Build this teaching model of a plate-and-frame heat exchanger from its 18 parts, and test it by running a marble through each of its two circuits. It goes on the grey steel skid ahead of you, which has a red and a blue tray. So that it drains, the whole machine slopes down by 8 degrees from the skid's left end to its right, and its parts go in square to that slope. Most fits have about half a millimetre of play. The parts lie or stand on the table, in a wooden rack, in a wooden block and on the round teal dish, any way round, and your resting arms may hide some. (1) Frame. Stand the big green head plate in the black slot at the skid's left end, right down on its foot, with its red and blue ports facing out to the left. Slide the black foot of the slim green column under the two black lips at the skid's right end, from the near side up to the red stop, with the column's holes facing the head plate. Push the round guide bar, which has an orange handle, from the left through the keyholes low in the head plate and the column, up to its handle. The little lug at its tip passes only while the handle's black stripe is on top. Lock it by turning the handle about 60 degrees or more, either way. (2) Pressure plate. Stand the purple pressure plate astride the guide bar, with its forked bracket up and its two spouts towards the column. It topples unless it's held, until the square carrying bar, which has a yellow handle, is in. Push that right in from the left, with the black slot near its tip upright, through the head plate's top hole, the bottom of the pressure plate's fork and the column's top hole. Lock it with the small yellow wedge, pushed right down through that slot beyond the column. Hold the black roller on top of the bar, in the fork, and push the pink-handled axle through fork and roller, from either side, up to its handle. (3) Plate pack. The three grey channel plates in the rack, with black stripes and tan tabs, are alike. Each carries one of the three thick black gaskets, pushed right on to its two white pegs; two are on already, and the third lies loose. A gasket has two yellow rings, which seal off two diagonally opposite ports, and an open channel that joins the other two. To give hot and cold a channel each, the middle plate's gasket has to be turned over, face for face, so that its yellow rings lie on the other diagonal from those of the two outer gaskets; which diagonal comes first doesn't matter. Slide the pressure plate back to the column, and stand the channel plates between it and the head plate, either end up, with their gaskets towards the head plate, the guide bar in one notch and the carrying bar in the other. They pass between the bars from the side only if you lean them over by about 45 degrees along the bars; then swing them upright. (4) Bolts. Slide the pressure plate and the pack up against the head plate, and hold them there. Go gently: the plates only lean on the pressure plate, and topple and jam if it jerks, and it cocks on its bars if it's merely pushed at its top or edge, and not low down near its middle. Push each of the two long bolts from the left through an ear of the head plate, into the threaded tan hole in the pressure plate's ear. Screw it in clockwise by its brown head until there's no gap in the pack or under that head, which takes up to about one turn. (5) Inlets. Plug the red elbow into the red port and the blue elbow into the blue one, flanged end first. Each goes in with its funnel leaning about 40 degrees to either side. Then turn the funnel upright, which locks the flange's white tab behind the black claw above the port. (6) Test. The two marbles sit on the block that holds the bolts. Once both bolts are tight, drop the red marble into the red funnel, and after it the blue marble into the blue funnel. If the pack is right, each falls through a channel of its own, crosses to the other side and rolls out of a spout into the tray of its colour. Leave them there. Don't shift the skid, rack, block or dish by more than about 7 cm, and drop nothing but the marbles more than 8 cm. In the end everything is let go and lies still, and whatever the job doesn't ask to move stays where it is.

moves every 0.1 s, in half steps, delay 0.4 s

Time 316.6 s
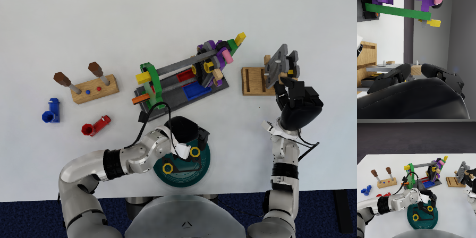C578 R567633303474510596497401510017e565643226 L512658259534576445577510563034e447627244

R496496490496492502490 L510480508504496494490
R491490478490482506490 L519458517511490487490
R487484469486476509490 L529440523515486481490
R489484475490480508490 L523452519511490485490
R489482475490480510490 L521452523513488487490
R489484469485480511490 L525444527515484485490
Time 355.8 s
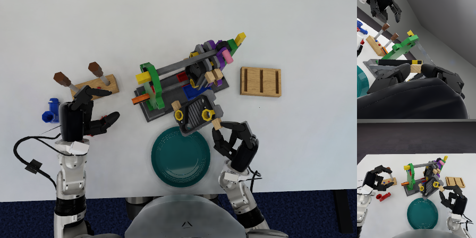C578 R526633273428487568554428544018e554649200 L461627284583530547481436574045e441639209

hold
hold
R498500504
R498500506498500502490
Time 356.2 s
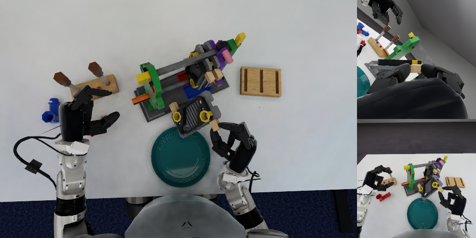C578 R525633272427487567554429545018e554649199 L461627284583530547481436574045e441639209

R495500512
R493502516498500504490
R493502518498500506490
R493506516496500506490
R493506516496500506490
R493506518496500506490
R495506514496500504490
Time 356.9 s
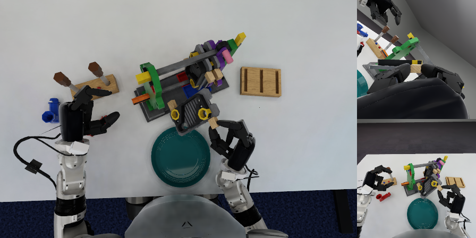C578 R524633274427486567555429545018e553650201 L461627284583530547481436574045e441639209

R495506514496500504490
R493504516496500506490
R493502518496500508490
R493504514496500506490
